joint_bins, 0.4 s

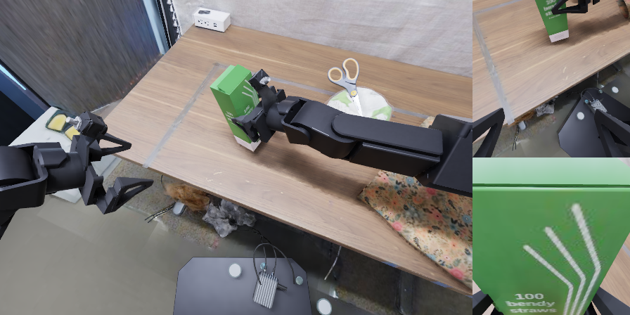R joints -49 33 81 -103 -48 -17 22, 563 8 129, 58 68 -45, 79 -60 12, 69. L joints -12 -43 6 122 55 -33 -59, 405 222 154, 46 -61 -65, -80 -60 0, 99. Torso joints 20. Base. Camera 215 26 510, 50 0 -87, 0 -100 0

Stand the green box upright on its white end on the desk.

169 116 112 133 134 103 70 71 128 128 128 128 128 128 128 252 128 128 128 128
